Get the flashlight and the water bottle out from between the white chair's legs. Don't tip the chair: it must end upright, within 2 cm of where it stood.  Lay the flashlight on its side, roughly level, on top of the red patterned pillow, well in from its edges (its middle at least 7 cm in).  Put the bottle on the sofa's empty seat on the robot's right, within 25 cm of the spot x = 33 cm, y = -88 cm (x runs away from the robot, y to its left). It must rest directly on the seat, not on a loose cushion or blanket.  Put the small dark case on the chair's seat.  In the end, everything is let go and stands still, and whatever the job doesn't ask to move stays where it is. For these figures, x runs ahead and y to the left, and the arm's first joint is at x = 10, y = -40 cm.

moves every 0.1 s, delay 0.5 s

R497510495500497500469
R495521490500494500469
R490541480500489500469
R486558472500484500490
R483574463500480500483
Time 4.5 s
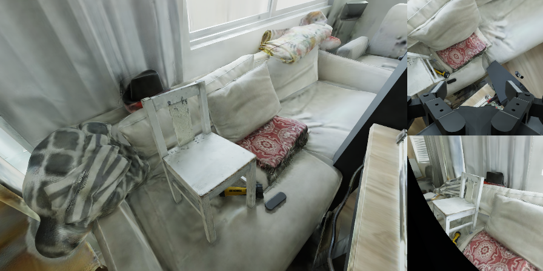C543 R615462435500600499599500517085

R480585458500477500500
R479592454500475500500
R478596452500474500500
R478598450500474500500
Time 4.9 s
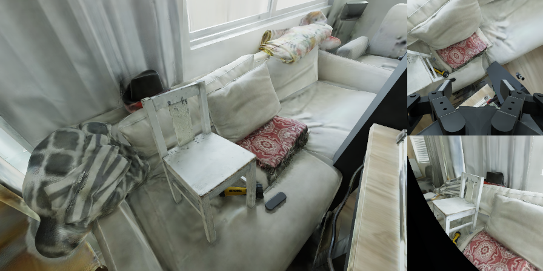C543 R614465434500600499598500520071

R479599450499474499500
R479599449499473499500
R479599449499473499500
R480599449500473499500
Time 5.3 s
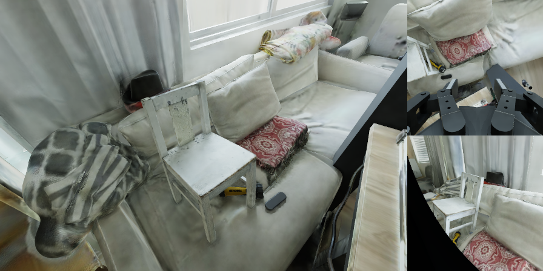C543 R608485424500600500592501538054

R480599449500473500500
R480599449500473500500
R481599449500473500500
R481598449500473499500
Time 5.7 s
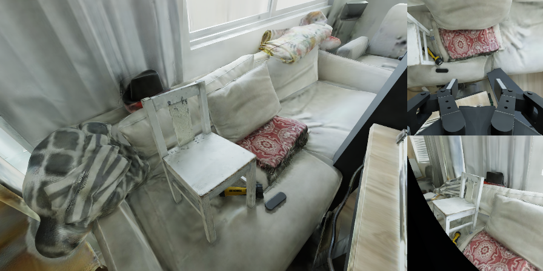C543 R602509413500600499582501557054

R481598449500474499500
R481599449500474499500
R481599450500474499500
R481599450500473500500
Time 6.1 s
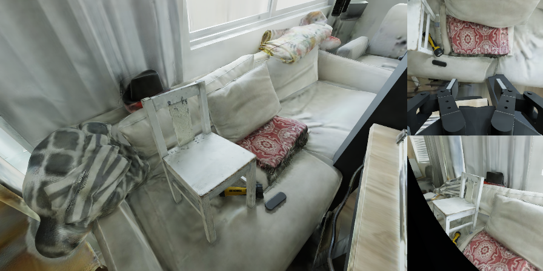C543 R596532402500600500567501574054

R481599451500473500500
R481600451500473500500
R481600451500473500500
R481600451500473499500
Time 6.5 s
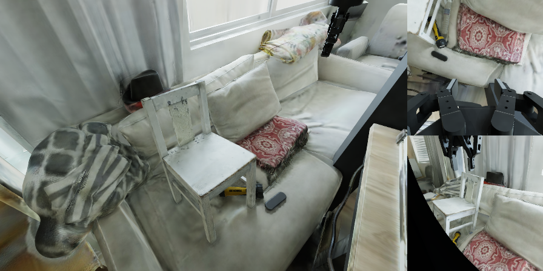C543 R590556390500600499549501587054

R481600451500473499500
R481600451500473499500
R481600451500473499500
R480599451500473500500
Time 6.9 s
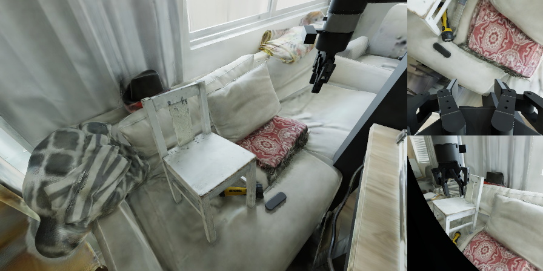C543 R584579378500600500528501596054

R480599451500473500500
R480599451500474500500
R481599451500474500500
R481599451500474499500
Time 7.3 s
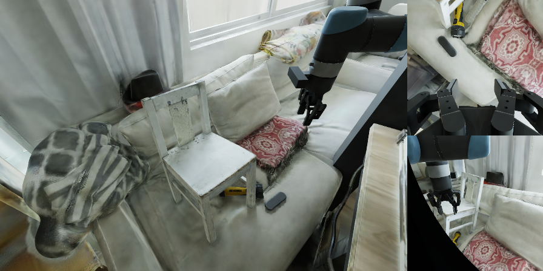C543 R579603367500600499506501600054

R482599452501473499500
R483593455501475499500
R485587458501476499500
R489571467500481499500
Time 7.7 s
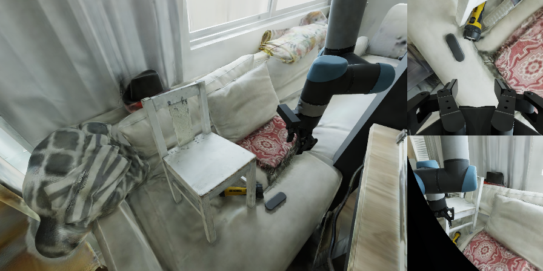C543 R573623357500600499487500599054

R492557474500485499500
R496538483500490499500
R500524490500494499500
R502513494500497499500
